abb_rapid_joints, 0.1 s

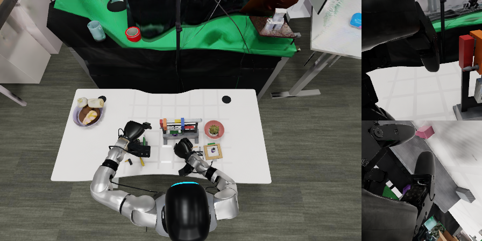R joints -23 -20 55 18 -97 12 -3, 322 -29 35, 53 -27 -80, 45 89 0, 22, tips -8 72 127, 1 103 125, -44 50 62. L joints -50 71 -63 10 2 -11 9, 348 164 187, 8 -26 -96, -70 68 -24, 73, tips -18 -43 127, -21 -129 126, -52 -47 58. Camera 1 3 1077, 42 -2 -91, -8 -100 -2
T_ROB_R: MoveAbsJ [-22.6,-19.8,54.8,17.7,-96.6,11.7,-2.8], vmax, fine, tool0;
T_ROB_R: g_MoveTo 22.0;
T_ROB_R: Set_thumb [-8.2,71.9,126.9];
T_ROB_R: Set_index [0.9,103.4,124.9];
T_ROB_R: Set_middle [-43.8,50.5,62.0];
T_ROB_L: MoveAbsJ [-49.6,70.9,-63.5,10.0,1.7,-10.7,8.9], vmax, fine, tool0;
T_ROB_L: g_MoveTo 73.1;
T_ROB_L: Set_thumb [-18.4,-42.8,126.8];
T_ROB_L: Set_index [-20.8,-129.0,125.9];
T_ROB_L: Set_middle [-51.6,-47.5,58.4];

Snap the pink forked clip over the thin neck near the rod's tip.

T_ROB_R: MoveAbsJ [-23.0,-19.4,54.7,19.8,-96.3,11.7,-4.4], vmax, fine, tool0;
T_ROB_R: g_MoveTo 28.5;
T_ROB_R: Set_thumb [-8.2,72.7,126.8];
T_ROB_R: Set_index [1.0,103.0,124.8];
T_ROB_L: g_MoveTo 79.0;
T_ROB_L: Set_index [-20.5,-128.1,126.0];
